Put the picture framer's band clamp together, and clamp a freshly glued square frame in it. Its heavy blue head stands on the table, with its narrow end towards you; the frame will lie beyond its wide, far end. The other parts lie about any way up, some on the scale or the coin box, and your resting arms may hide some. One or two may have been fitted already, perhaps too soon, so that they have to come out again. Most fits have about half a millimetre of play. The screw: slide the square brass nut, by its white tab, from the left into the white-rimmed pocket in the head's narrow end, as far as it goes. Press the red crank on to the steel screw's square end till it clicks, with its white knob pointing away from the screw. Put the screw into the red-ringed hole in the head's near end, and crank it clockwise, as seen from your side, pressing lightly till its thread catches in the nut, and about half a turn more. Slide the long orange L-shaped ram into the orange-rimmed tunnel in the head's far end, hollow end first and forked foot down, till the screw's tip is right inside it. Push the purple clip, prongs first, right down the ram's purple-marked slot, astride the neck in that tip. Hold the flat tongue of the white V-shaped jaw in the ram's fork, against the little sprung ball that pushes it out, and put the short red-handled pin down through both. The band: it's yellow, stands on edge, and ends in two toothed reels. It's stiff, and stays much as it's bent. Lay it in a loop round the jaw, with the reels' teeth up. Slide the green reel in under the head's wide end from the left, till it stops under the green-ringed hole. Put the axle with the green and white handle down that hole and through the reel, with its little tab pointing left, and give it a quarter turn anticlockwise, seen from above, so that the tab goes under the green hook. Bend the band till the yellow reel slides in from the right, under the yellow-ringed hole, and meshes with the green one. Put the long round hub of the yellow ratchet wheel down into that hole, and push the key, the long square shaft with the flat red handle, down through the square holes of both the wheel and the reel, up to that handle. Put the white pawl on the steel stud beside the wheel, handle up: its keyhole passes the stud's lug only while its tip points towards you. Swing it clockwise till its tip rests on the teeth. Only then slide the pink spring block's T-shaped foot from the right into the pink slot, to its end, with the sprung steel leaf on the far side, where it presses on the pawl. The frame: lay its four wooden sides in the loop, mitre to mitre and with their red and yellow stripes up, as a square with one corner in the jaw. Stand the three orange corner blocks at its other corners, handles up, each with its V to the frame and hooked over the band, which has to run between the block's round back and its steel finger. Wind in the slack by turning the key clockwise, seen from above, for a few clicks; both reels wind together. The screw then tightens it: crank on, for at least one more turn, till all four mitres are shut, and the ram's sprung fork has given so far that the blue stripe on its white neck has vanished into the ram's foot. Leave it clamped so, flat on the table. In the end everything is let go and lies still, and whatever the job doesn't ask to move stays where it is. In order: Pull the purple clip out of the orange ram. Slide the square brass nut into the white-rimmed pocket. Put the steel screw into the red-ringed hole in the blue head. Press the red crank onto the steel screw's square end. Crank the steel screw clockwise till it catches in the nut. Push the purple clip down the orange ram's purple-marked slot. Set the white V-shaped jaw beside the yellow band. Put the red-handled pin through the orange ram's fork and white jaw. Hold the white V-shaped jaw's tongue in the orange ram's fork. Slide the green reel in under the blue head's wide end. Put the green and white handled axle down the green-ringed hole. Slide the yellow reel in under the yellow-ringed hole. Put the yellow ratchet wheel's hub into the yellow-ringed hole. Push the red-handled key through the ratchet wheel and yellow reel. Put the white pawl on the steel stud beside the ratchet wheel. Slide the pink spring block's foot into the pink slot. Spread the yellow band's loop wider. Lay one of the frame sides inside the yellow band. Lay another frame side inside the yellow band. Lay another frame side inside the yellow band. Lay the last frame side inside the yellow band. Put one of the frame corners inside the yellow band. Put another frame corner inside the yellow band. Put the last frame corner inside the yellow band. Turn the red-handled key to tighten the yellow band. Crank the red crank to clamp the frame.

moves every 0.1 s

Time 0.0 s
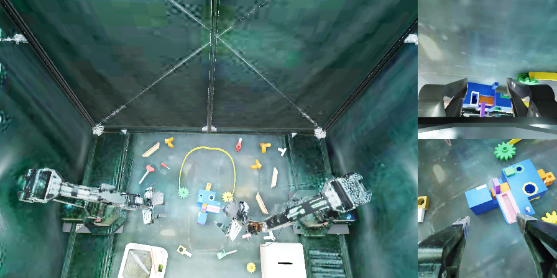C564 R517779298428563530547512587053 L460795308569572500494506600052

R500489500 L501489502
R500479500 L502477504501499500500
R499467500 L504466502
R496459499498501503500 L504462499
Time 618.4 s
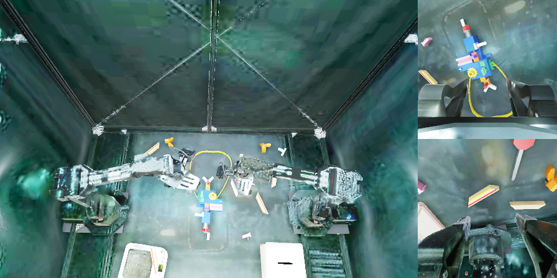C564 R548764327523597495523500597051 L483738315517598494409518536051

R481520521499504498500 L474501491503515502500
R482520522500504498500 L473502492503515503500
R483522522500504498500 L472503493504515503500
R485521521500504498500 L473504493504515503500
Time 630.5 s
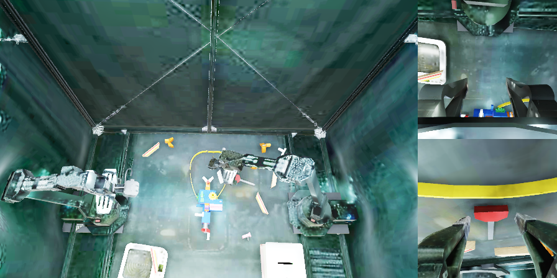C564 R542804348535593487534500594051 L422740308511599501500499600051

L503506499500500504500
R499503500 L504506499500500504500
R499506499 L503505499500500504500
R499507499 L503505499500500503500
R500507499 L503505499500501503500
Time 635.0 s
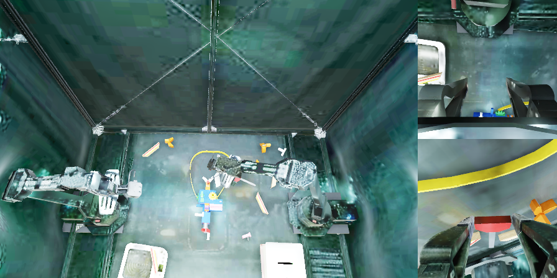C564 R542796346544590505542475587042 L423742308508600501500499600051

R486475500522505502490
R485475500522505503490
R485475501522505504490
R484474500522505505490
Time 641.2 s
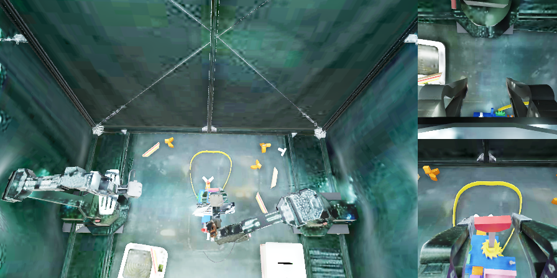C564 R511767324497539592600500504042 L423742308508600501500499600051

R500502500
hold
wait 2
R500505500
R501510500
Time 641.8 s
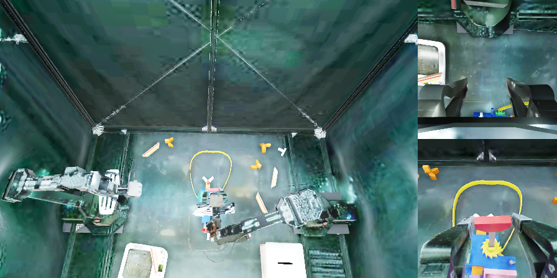C564 R511768324497538592600500504042 L423742308508600501500499600051

R500513500
R500514500
R500514500
R500514500
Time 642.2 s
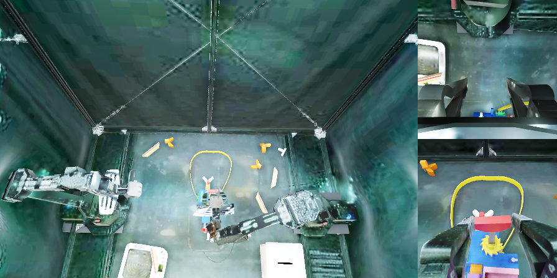C564 R511773324497538592600500504042 L423742308508600501500499600051

R500514500
R500514500
R500508500
R500508500
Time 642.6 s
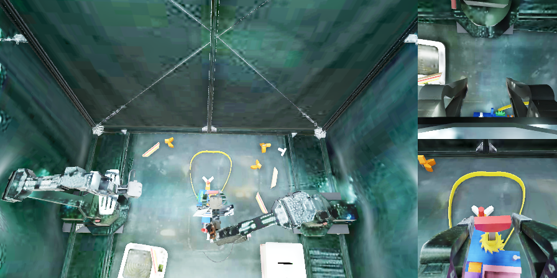C564 R511777324497538592600500504042 L423742308508600501500499600051

R500508500
R500509500
R500508500
R500508500
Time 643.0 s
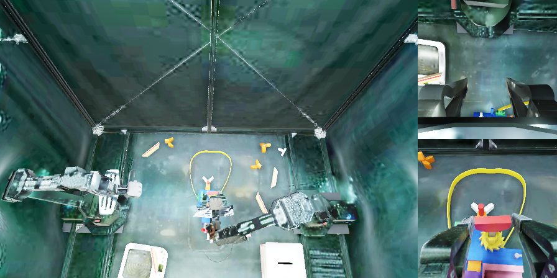C564 R511780324497538592600500504042 L423742308508600501500499600051

R500509500
R500507500
R500503500
hold
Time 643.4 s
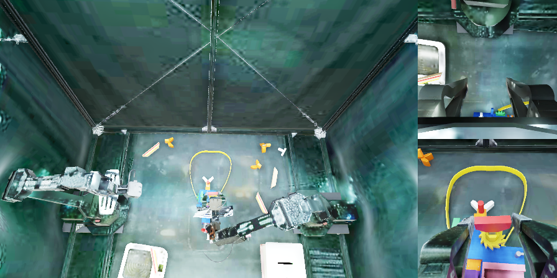C564 R511782324497538592600499504042 L423742308508600501500499600051

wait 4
R500503501
R500506501
R500508501
R500506501
R500503501
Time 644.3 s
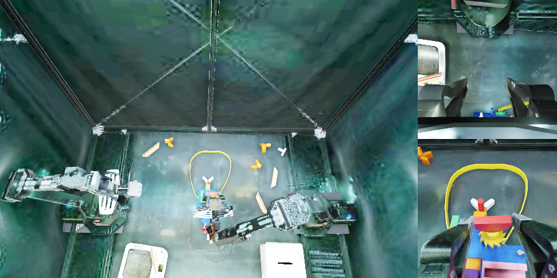C564 R511784324496538592600500504042 L423742308508600501500499600051

R501503501
R501502501
R501502500
R501502501
R501502501
R501502501
R501502501
R501502501
R501502501
R501502501
R501502501
R501502501
R501501501
R501501500
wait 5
R500501500500500500514
R500501500500500499508
R500501500500500499507
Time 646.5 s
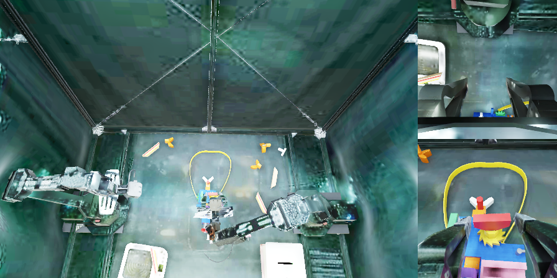C564 R512785323497539592600499504049 L423742308508600501500499600051

R499497501
R499496501
R499496500
R499496501
R498496501
R498496501
R498496500
R498496500
R498496500
R498496500
R499496500
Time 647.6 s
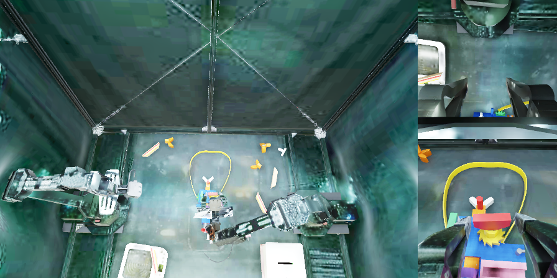C564 R512785323497539592600499504049 L423742308508600501500499600051

R499497500
R499497500
R499497500
R499497500
R499497500
R499497500
R499497500
R499497500
R499497500
R499497500
R499497500
R499497500
R499485500
R499474500
R502468509498502497500
R505468519497504493500
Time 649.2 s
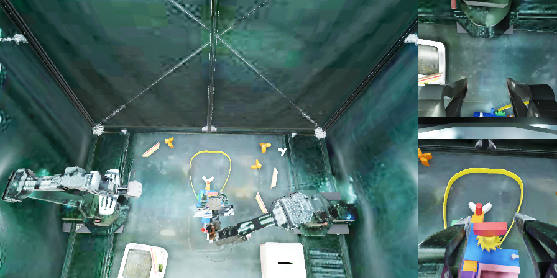C564 R512779324499539592600493505049 L423742308508600501500499600051

R511473530494506489500
R515477536493508487500
R510484526494506492500
R511486525493505492500
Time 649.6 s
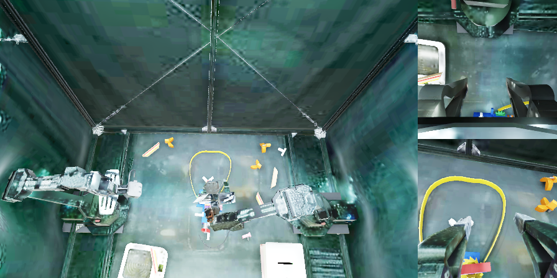C564 R516774335511543590598478499049 L423742308508600501500499600051

R514487526491505488500
R511488520494504492500
R514489525493505493500
R517490526490504490500
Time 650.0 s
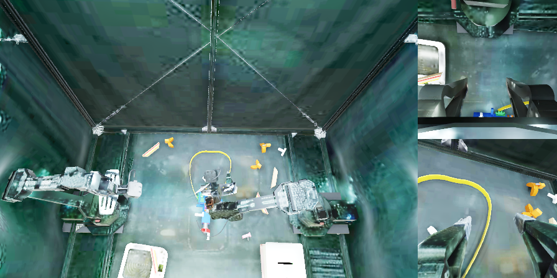C564 R522772343522549584592461498049 L423742308508600501500499600051

R522490531487505487496
R525491535486506487500
R525492533486505488500
R525493530485504489500
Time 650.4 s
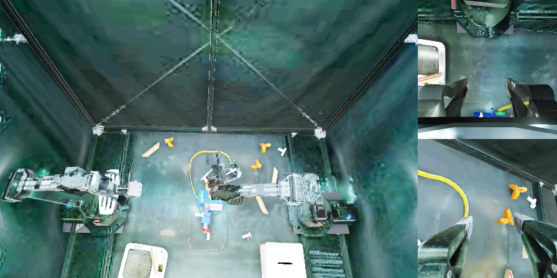C564 R531771355536557574582443503046 L423742308508600501500499600051

R526494528484504490500
R526495527483504491500
R528496527483503492500
R528496526482502493500
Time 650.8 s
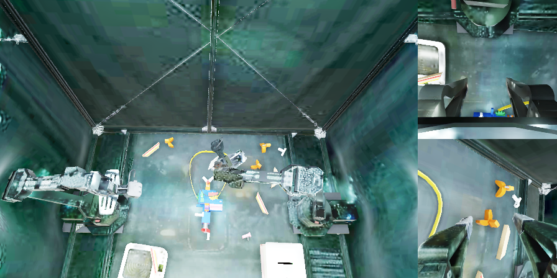C564 R541771365548564560572433515046 L423742308508600501500499600051

R529497524481502494500
R530499523481502495500
R530500522481501496500
R530501520480500497500
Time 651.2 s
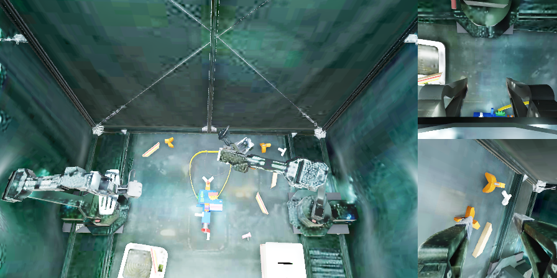C564 R552772373555572543565431532046 L423742308508600501500499600051

R531503519480500498500
R532503518480500499500
R533504516480499501500
R533505515479498503500
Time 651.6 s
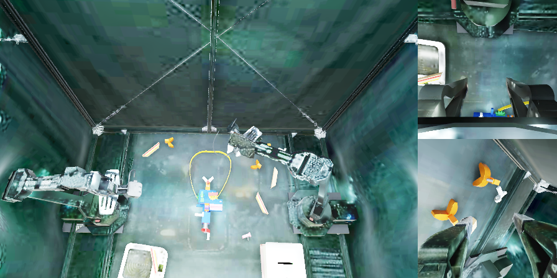C564 R563774379556579525562440551046 L423742308508600501500499600051

R533507514480498504495
R533507513480498505495
R533509511480497507500
R533509510481497509500
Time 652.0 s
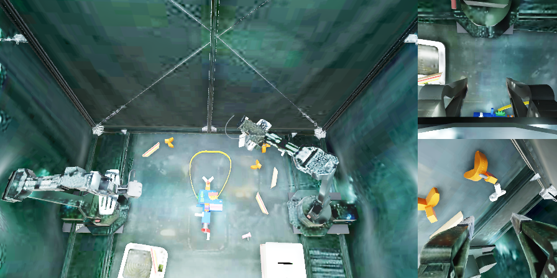C564 R574777384553584508561456566042 L423742308508600501500499600051

R533510509482497511500
R532511508483497512500
R532513507484496513500
R531514507485496514500
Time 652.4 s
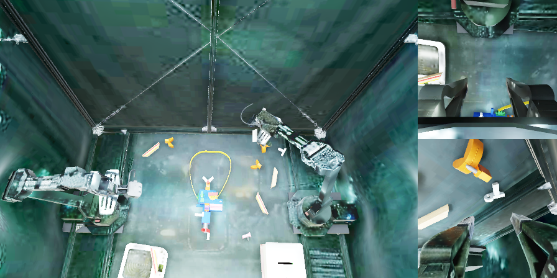C564 R588782387541591490559482579042 L423742308508600501500499600051

R519510504491498511500
R516510502493499510500
R513511500494498510500
R514511501494498510500
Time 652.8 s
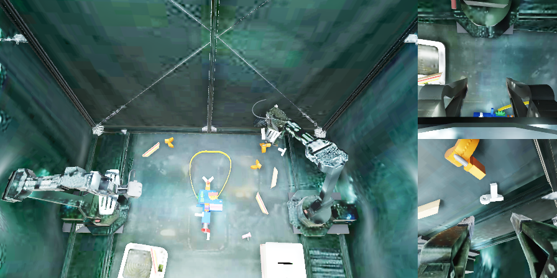C564 R595786388532593482557496582042 L423742308508600501500499600051

R514510502495499509500
R510509501496499508500
R507509500497499507500
R505508500498500506500
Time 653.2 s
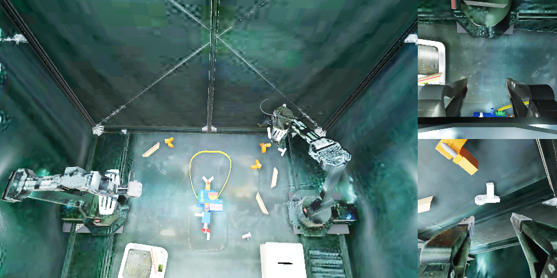C564 R599788389525595479555504584042 L423742308508600501500499600051

R505508499498500505500
R505508500498500505500
R505508500498499505500
R503506500498500504500
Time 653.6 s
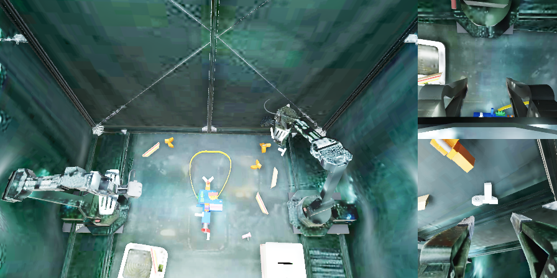C564 R601790390521595478553507584042 L423742308508600501500499600051

R501505499498501503500
R499504499
R499504498
R498504499
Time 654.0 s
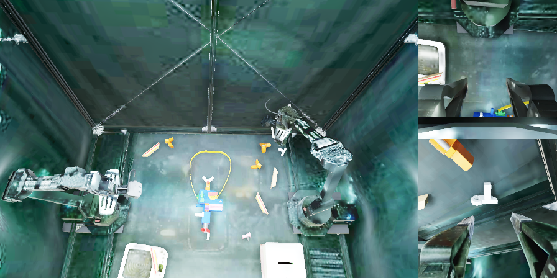C564 R601790389520595478553509584042 L423742308508600501500499600051

R498504499
R498504499
R498504499
R499504499
R499504499
R499504499
R499504499
R499504499
R499503499
hold
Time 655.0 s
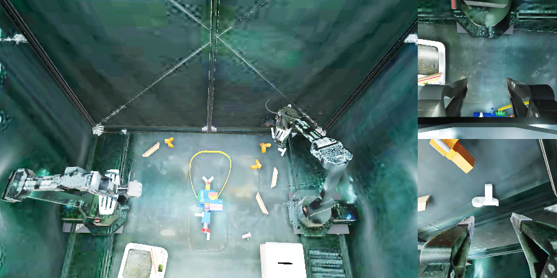C564 R601791389519595477554510584042 L423742308508600501500499600051

hold
hold
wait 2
R500506499
R500513498
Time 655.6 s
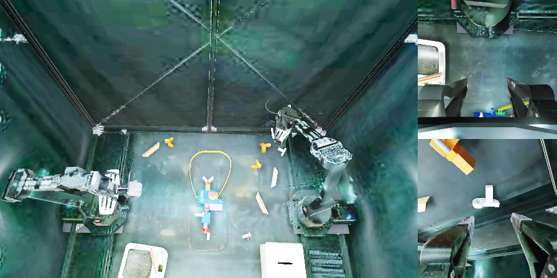C564 R601792389519595476554510584042 L423742308508600501500499600051

R499517497500500500494
R499518497500500500494
R498518497501500500494
R498518497
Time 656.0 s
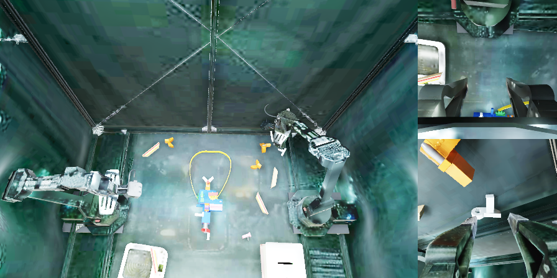C564 R601799388519595476553510584034 L423742308508600501500499600051

R498511498
R498510498
R498510498
R497511498
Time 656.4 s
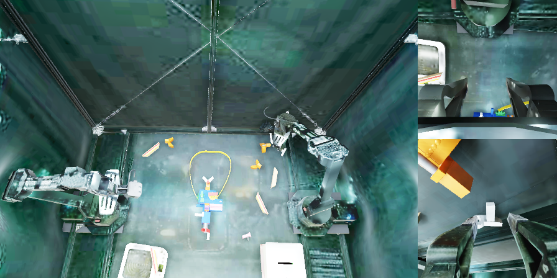C564 R602803388518596477554510584034 L423742308508600501500499600051

R497507499
R497506499
R497507499
R497508499
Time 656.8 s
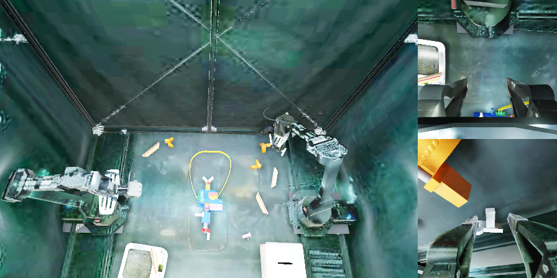C564 R602805388518596477554510584034 L423742308508600501500499600051

R497508499
R497506499
R497504499
R497501499
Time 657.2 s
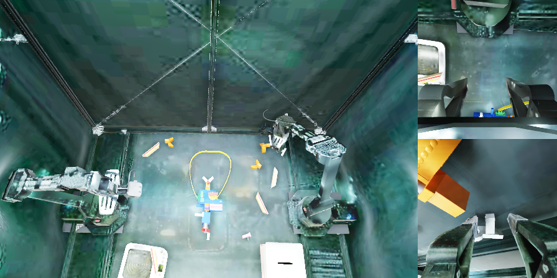C564 R602807388518596477554510584034 L423742308508600501500499600051

R497500499
R497500499
R497500499
R497500499
R497500500
R497500500
R497500500
R497500500
R497500500
R497500500
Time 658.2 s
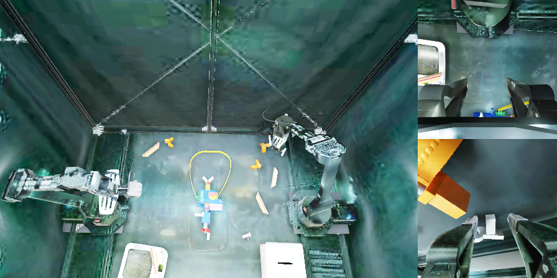C564 R602807387519595477554510584034 L423742308508600501500499600051

R498499500
hold
hold
hold
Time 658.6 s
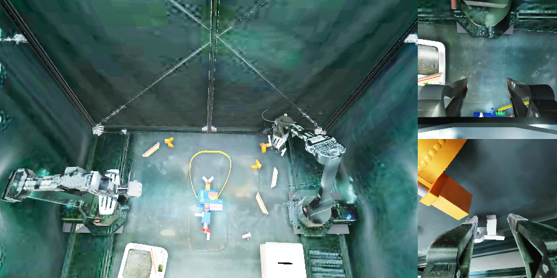C564 R601807387519595477554510584034 L423742308508600501500499600051

R500500500500500500466
R499500500500500500466
R500500500499500500481
R500500500500500500491
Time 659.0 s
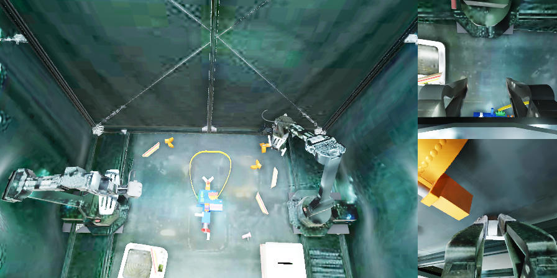C564 R601807387519595477554510584010 L423742308508600501500499600051

R500499500500500500491
R499499501500500500491
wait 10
R500488500
R500477500
R494468499498496502491
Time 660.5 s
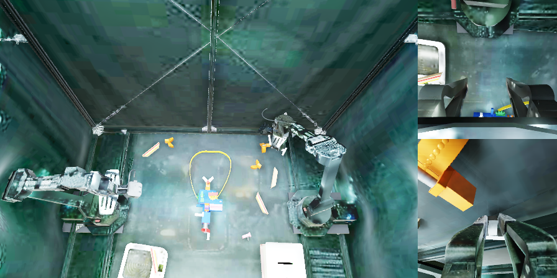C564 R601805387520595475554511584010 L423742308508600501500499600051

R487465498496491504491
R480467494493487507491
R476470491492484508491
R474474489491483509491
